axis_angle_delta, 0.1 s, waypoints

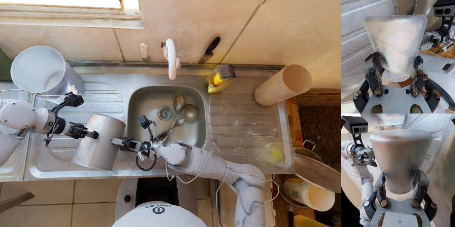R 334 166 92, 24 95 -20, -6 -19 -98, 84. L 362 264 139, -14 -55 -82, -20 -80 57, 84. Camera 284 9 866, 21 -8 -97, -2 -100 8

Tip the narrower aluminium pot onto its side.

right position: -0.1 -0.1 0.4; rotation: 0.88 -0.41 -0.24 0.6; gripper: 11.4
left position: -0.5 -0.3 -0.2; rotation: -0.62 0.76 -0.20 1.2; gripper: 11.4
